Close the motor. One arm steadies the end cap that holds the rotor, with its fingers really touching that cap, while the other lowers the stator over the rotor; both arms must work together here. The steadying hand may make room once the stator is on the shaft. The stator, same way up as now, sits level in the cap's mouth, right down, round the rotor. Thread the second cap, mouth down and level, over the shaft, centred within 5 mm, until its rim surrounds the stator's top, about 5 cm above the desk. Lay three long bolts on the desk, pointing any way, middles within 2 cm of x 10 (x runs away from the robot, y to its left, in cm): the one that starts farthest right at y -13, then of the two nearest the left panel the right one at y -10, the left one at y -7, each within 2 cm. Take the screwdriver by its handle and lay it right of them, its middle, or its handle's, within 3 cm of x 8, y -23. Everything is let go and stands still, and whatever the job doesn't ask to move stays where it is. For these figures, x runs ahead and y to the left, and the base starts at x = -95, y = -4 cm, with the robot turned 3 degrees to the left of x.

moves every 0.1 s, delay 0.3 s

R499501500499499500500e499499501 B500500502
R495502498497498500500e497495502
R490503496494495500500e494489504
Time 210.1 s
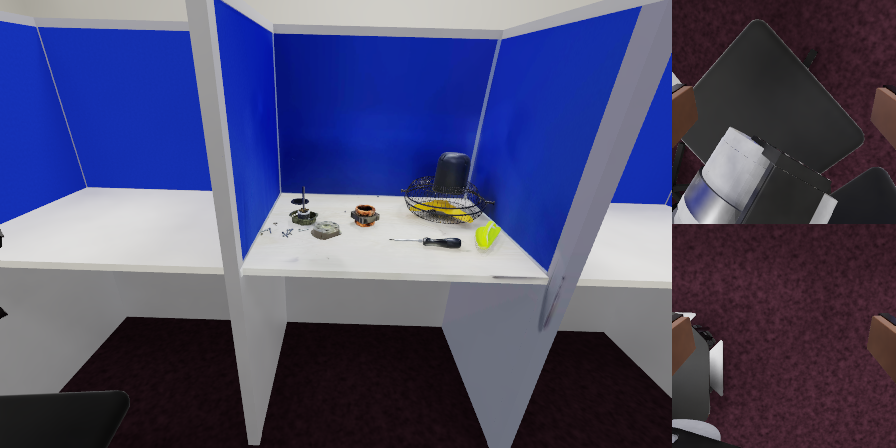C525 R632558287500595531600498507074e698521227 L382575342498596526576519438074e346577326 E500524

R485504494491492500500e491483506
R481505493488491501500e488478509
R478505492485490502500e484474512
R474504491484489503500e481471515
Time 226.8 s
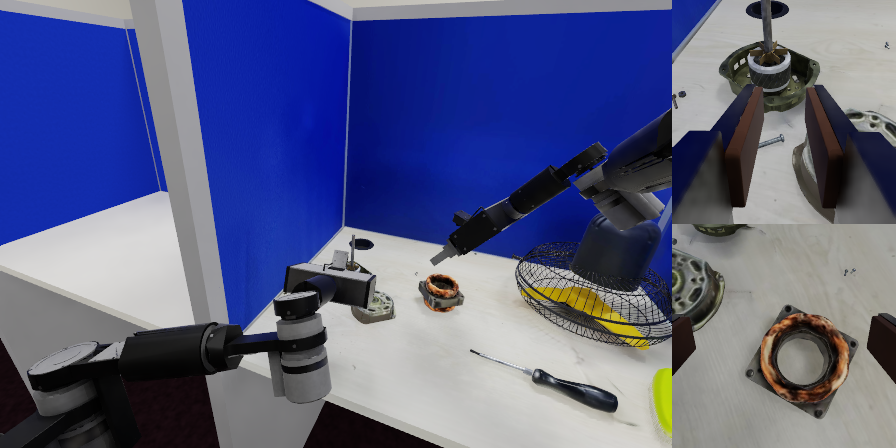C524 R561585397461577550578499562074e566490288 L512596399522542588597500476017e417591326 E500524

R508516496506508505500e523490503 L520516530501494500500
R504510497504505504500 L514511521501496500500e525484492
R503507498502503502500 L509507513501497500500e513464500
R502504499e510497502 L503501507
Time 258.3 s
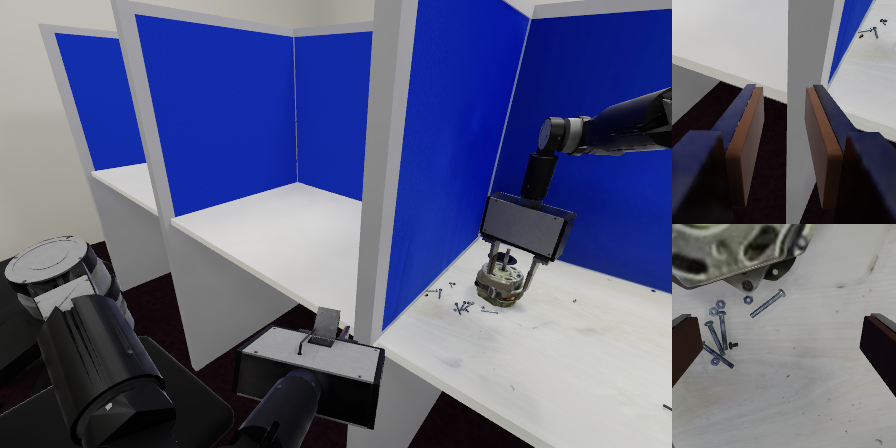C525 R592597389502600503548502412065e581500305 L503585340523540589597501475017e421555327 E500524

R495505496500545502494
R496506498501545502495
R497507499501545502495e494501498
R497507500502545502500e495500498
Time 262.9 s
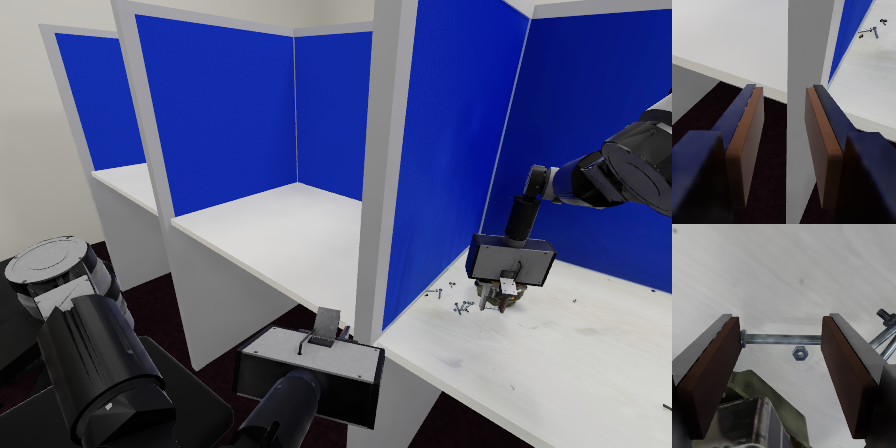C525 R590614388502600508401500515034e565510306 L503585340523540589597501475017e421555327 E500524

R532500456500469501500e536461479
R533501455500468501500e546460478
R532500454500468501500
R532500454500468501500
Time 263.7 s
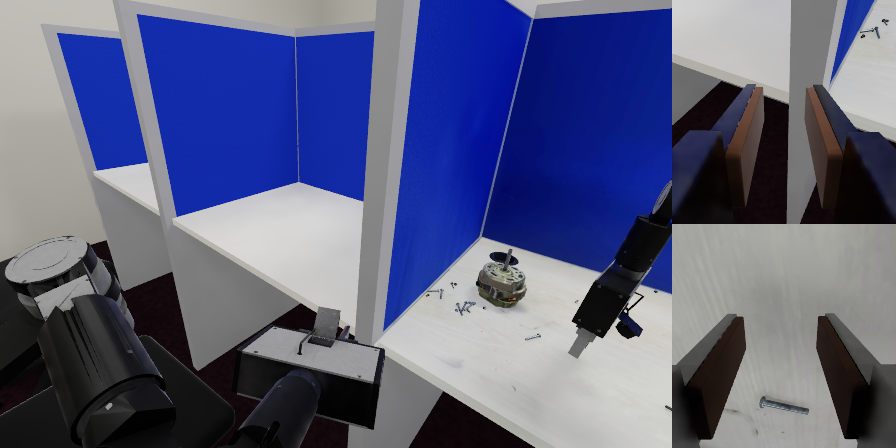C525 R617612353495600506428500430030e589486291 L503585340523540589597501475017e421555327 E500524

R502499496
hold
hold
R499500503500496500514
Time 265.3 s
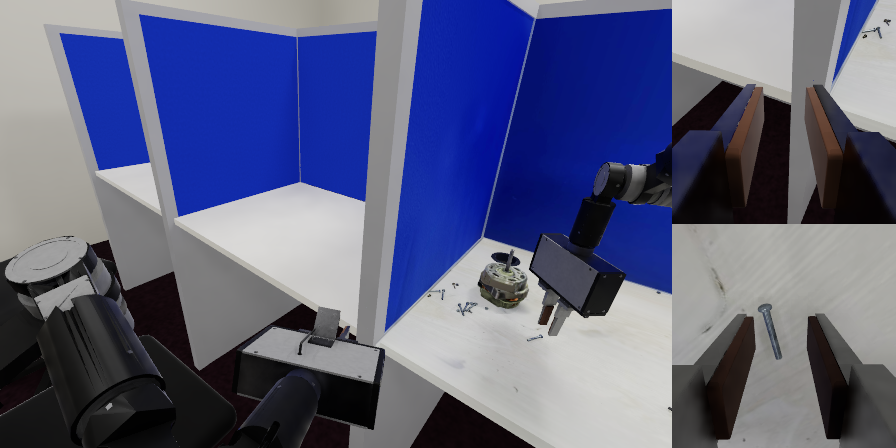C525 R605611372499600500517500401021e593492300 L503585340523540589597501475017e421555327 E500524

hold
hold
hold
R501506499500498500500
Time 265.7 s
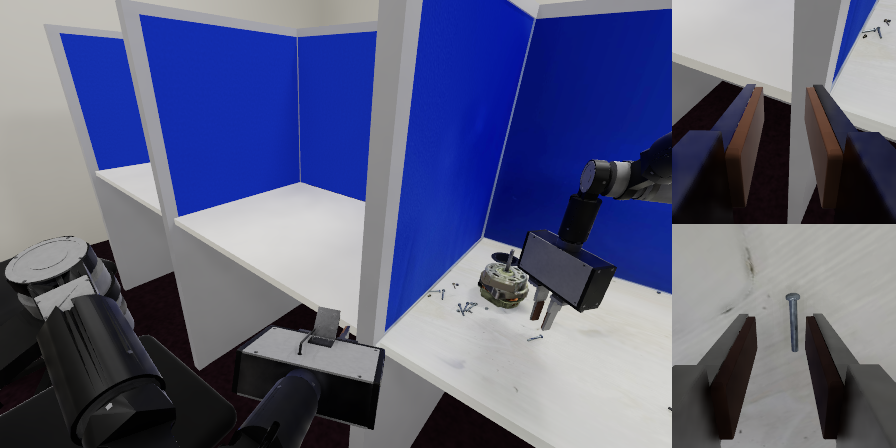C525 R605611373500600500523500403021e594493301 L503585340523540589597501475017e421555327 E500524

R503511497500497501500
R504514496499497501500
R503516497
R501511499
R500506499
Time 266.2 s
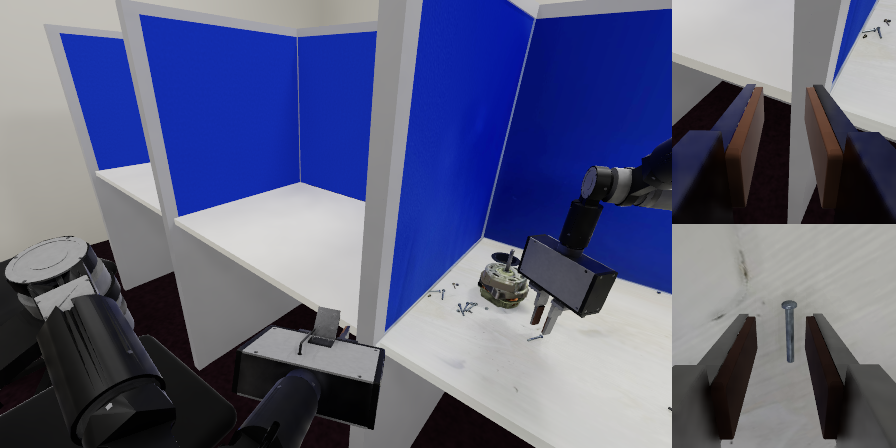C525 R606615372500600500526500404021e595493302 L503585340523540589597501475017e422555327 E500524

R500505500
R500505500
R500503500
hold
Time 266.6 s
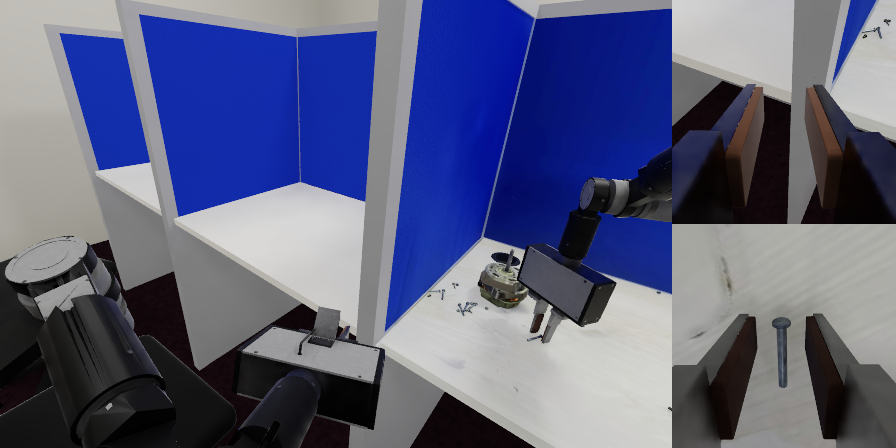C525 R606619372500600500527500404021e596494304 L503585340523540589597501475017e421555327 E500524

hold
hold
R500500500500499500479
R500500500500499500479
R500500500500500500494
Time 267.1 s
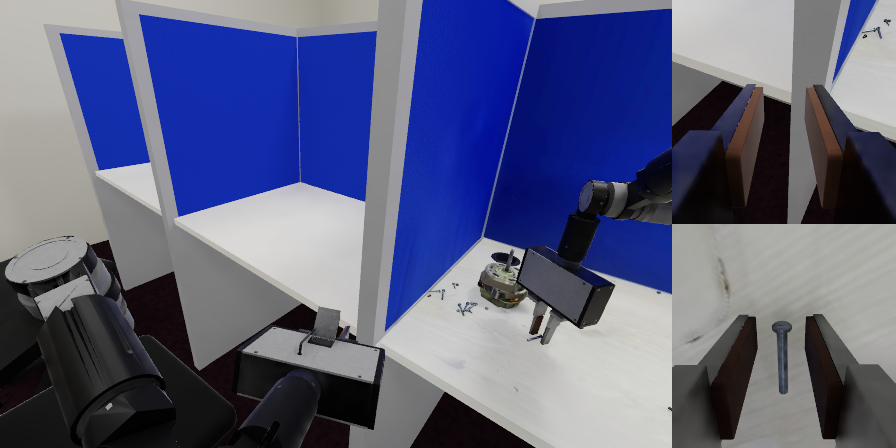C525 R606619372500600500527500404020e596495304 L503585340523540589597501475017e421555327 E500524

R500500500500500500494
R500500500500500500494
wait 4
R500493500
R500485500
R507483492
R514483483
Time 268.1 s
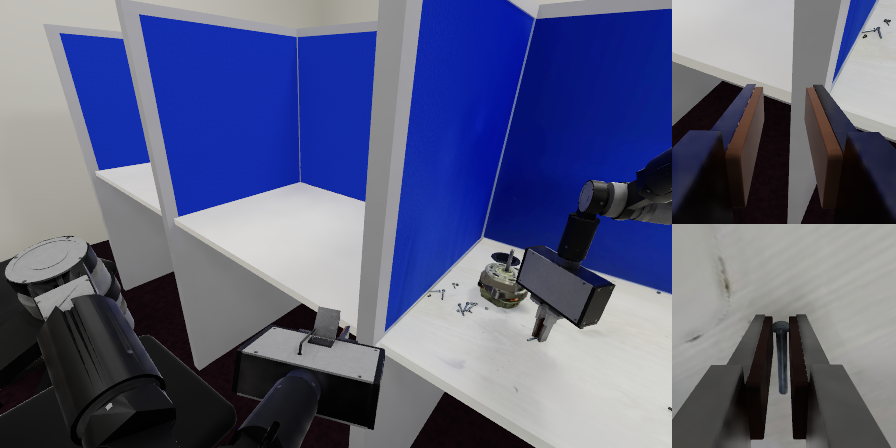C525 R606617372499600499527499404007e596493302 L503585340523540589597501475017e421555327 E500524

R523491469
R531501458
R532503457e513483475
R531502458501500500494e512485476
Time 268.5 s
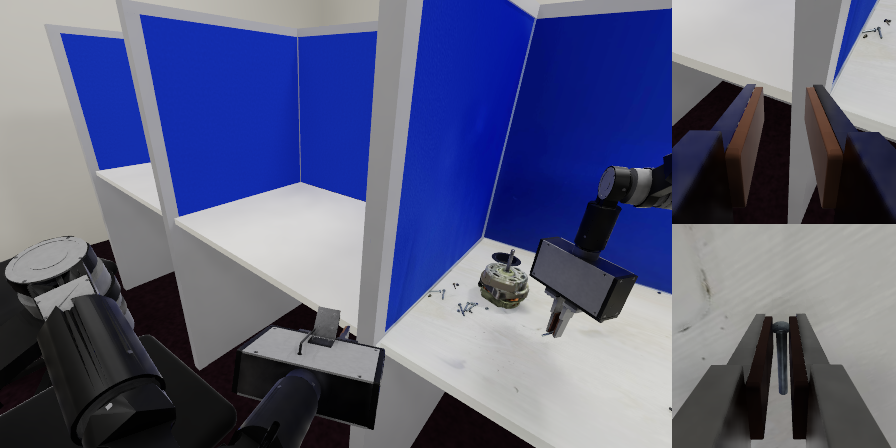C525 R612612364500600500527500404007e599488296 L503585340523540589597501475017e421555327 E500524

R521508471
R511514484
R505513493
R501510498
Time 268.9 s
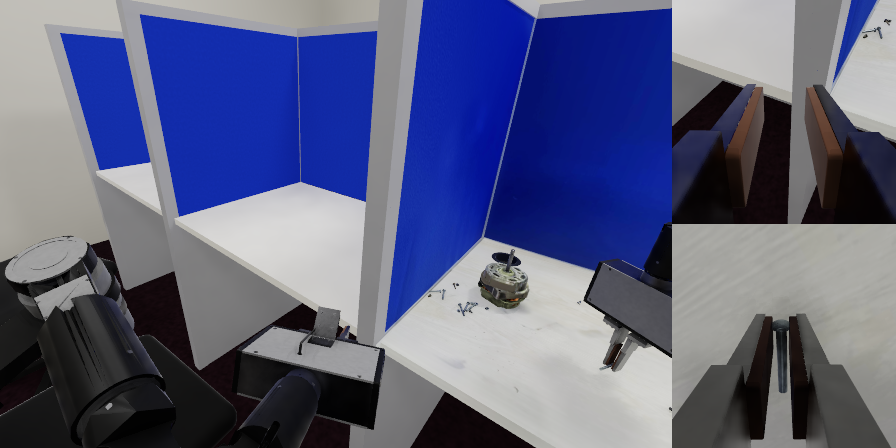C525 R625615347500600501527501404007e605483288 L503585340523540588597501474017e422555327 E500524

R500506500500499500514
R499502500500499500511
hold
hold
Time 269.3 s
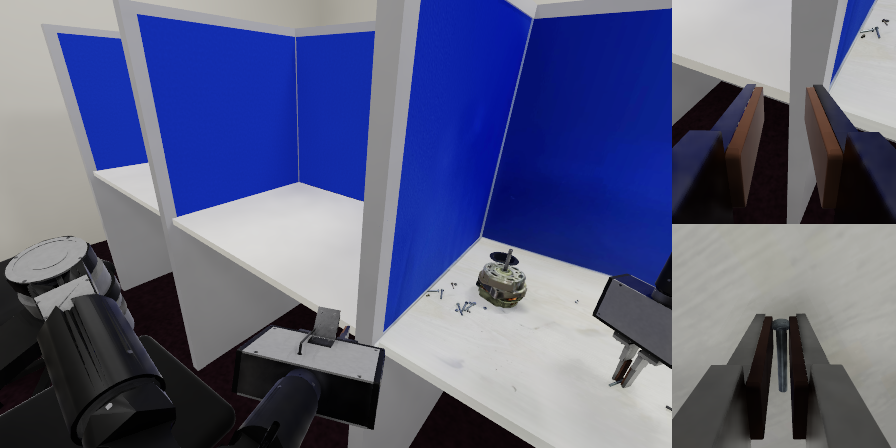C525 R627619346500600501528501404017e608483289 L503585340523540589597501475017e421555327 E500524

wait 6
R500493500
R499486501
R488484510500505500505
R477485518500509500505
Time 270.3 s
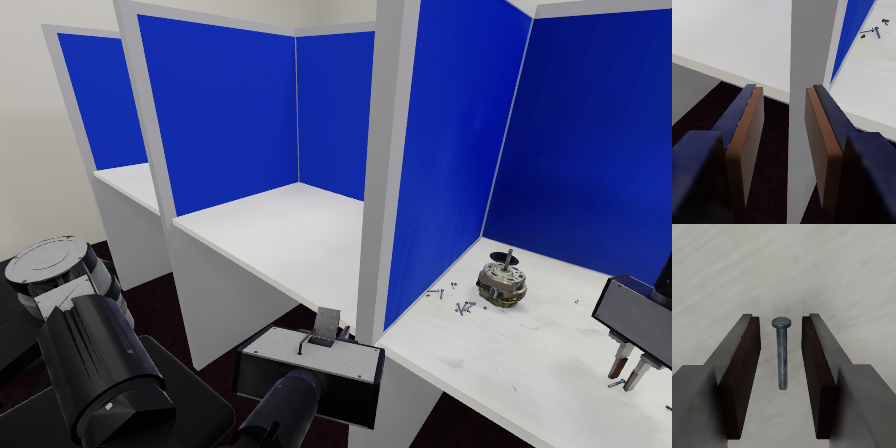C525 R626618345500600500528500404018e606483289 L503585340523540589597501475017e422555327 E500524

R466491526500512500511
R457495532500515501509
R455497535500515501511
R455498537500515501510e460522518
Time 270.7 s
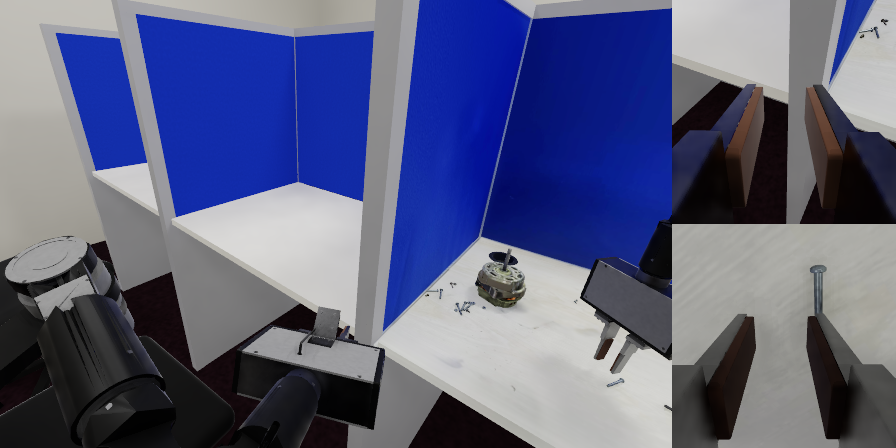C525 R616612352499600500515500401029e597484289 L503585340523540589597501475017e422555327 E500524

R458500539500516501508e466525520
R461501541500516500506
R462501543500515501500
R464503545500515501500
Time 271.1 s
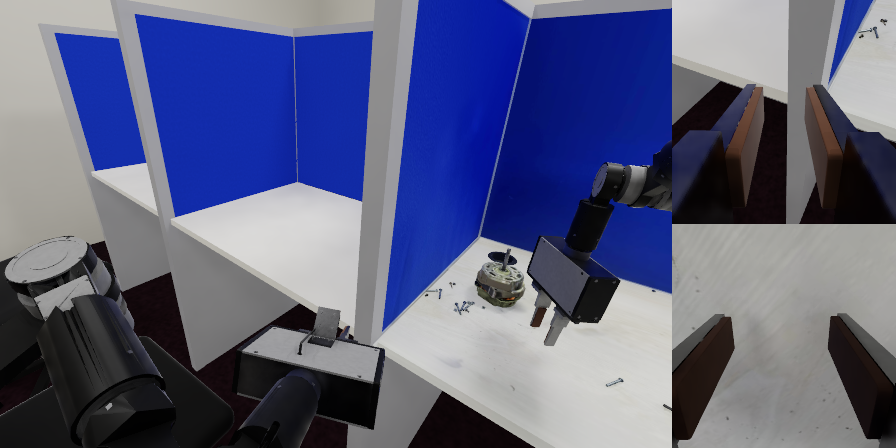C525 R596610369497600501489500401044e582493297 L503585340523540589597501475017e421555327 E500524

R468504546500515501500
R470505546500514501500e502534531
R475505539500512500500
R480504532500510501500
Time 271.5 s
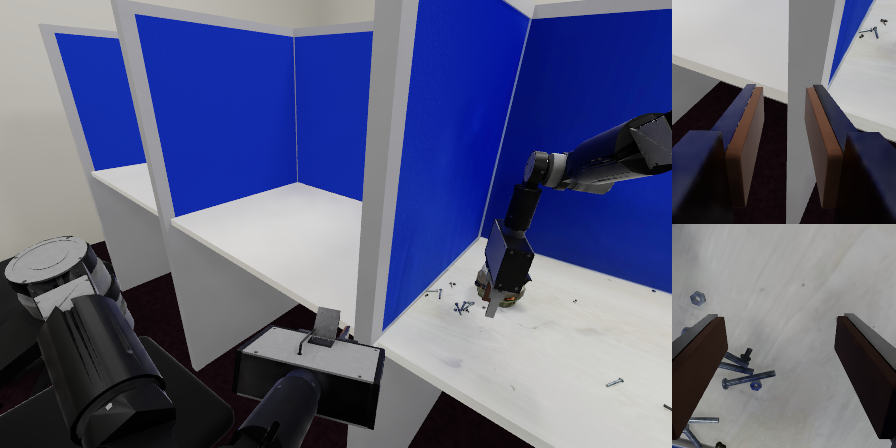C525 R579610388495600502465500406046e575506308 L503585340523540589597501475017e421555327 E500524

R486503522500507501500
R492503514500504500500
R497501507
hold
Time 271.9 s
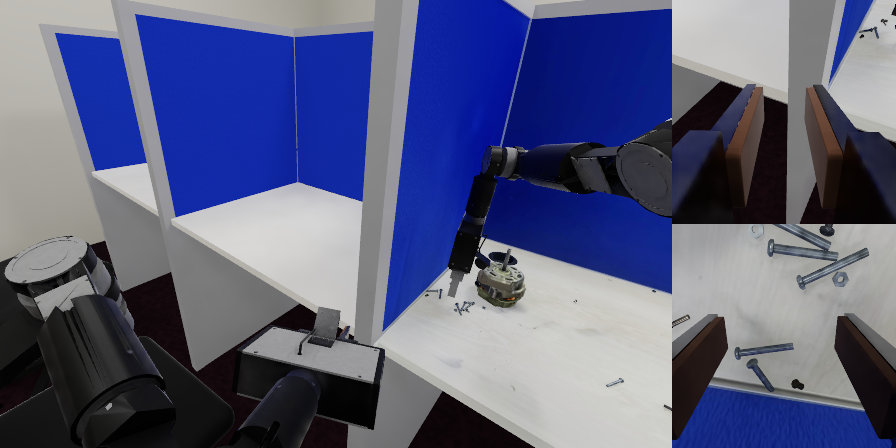C525 R570611403495600502451499413046e576518318 L503585340523540589597501475017e421555327 E500524

hold
hold
R497505502
R495510504
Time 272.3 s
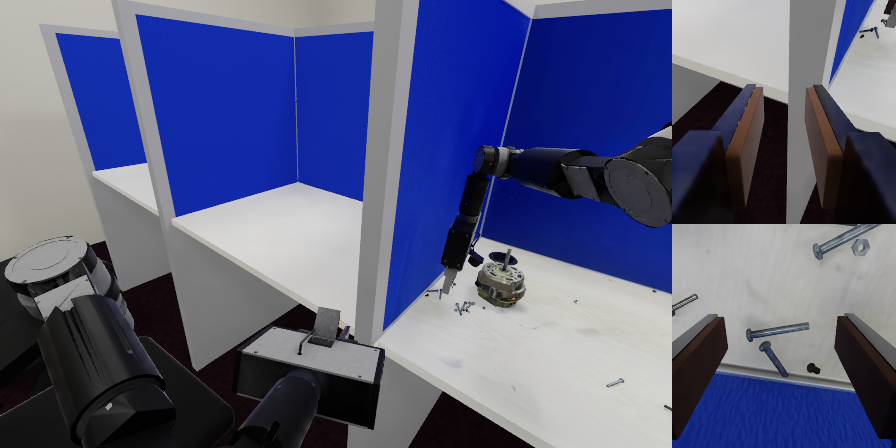C525 R569612404495600503450500413046e577521320 L503585340523540589597501475017e421555327 E500524

R495513504
R496515504501499500500
R498511502
R499506500
R499505500e506500503
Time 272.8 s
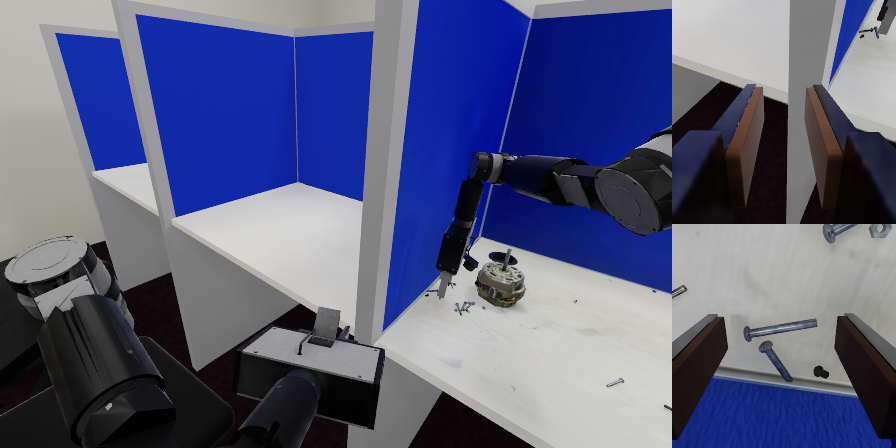C525 R567617406495600504450501413046e577524322 L503585340523540589597501475017e421555327 E500524

R499505500e507500503
R499502500
hold
hold
